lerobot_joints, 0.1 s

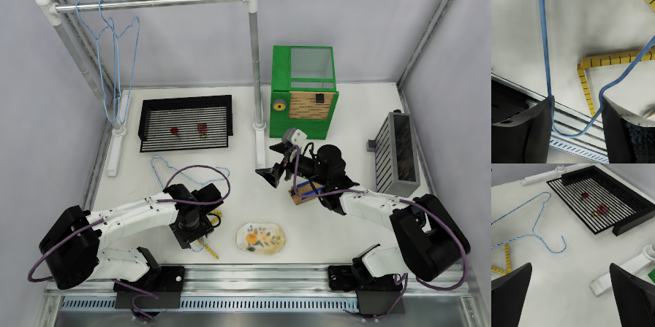R joints 30 78 29 44 -31 -3, 297 -38 189, 48 87 -7, 87 -48 -1, 84. L joints -50 74 40 -59 -12 -84, 108 175 47, 12 16 -98, 54 -84 -7, 52. Camera -174 -13 980, 50 4 -87, 0 -100 -4
{"right_j1.pos": 30.2, "right_j2.pos": 77.9, "right_j3.pos": 29.2, "right_j4.pos": 43.8, "right_j5.pos": -30.7, "right_j6.pos": -2.9, "right_grip.pos": 95, "left_j1.pos": -50.4, "left_j2.pos": 74.0, "left_j3.pos": 39.7, "left_j4.pos": -58.9, "left_j5.pos": -11.8, "left_j6.pos": -83.7, "left_grip.pos": 59}

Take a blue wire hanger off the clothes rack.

{"right_j1.pos": 30.2, "right_j2.pos": 77.9, "right_j3.pos": 29.2, "right_j4.pos": 43.8, "right_j5.pos": -30.7, "right_j6.pos": -2.9, "right_grip.pos": 96, "left_j1.pos": -42.8, "left_j2.pos": 75.9, "left_j3.pos": 41.2, "left_j4.pos": -54.5, "left_j5.pos": -11.2, "left_j6.pos": -70.9, "left_grip.pos": 12}
